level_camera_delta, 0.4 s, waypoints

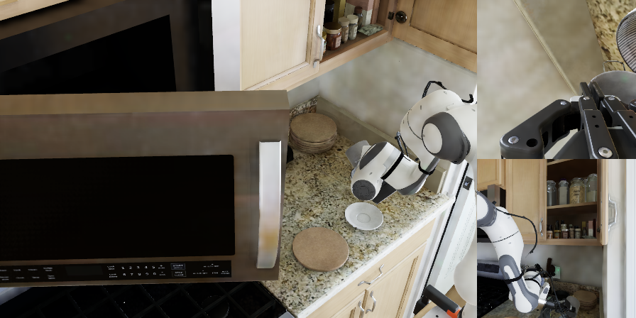R 472 1222 1455, 34 36 87, -70 72 -3, 7. Camera 1353, 0 65 76, 100 0 0

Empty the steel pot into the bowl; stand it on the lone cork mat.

R510493488514509523493
